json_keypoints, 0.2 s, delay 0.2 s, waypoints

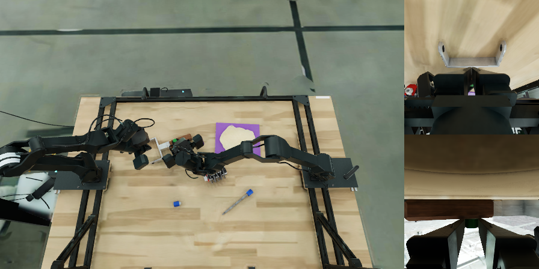R 148 126 32, 76 54 -35, -58 81 0, 17. L 112 237 54, 20 -54 -82, 94 35 1, 0. Camera -291 4 1042, 43 1 -91, -1 -100 -1
{"right": {"points": [57.1, 61.1, 74.5, 159.2, 111.1, 32.1, 137.7, 141.2, 32.0]}, "left": {"points": [87.1, 301.9, 151.4, 120.9, 240.4, 53.6, 102.2, 233.5, 53.5]}}

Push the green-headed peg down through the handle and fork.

{"right": {"points": [57.6, 61.3, 76.0, 162.8, 106.9, 33.2, 134.8, 146.2, 33.2]}, "left": {"points": [87.4, 301.3, 152.6, 120.9, 241.0, 53.9, 102.2, 234.1, 53.8]}}
